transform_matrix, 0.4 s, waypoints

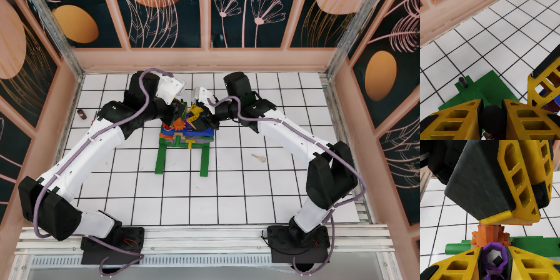R 316 46 259, 8 91 -40, 100 -8 1, 20. L 348 81 282, 59 -51 -62, -65 -76 0, 16. Camera -167 -5 967, 49 -1 -87, -1 -100 1
right matrix: 0.026 0.997 0.079 0.316 0.398 -0.082 0.914 0.046 0.917 0.008 -0.399 0.259; gripper: 0.020
left matrix: 0.468 -0.655 0.594 0.348 -0.409 -0.756 -0.511 0.081 0.784 -0.004 -0.621 0.282; gripper: 0.016

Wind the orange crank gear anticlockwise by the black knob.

right matrix: 0.019 0.998 0.068 0.315 0.389 -0.070 0.919 0.046 0.921 0.009 -0.389 0.263; gripper: 0.000
left matrix: 0.487 -0.642 0.593 0.349 -0.408 -0.767 -0.495 0.081 0.772 -0.001 -0.635 0.282; gripper: 0.000
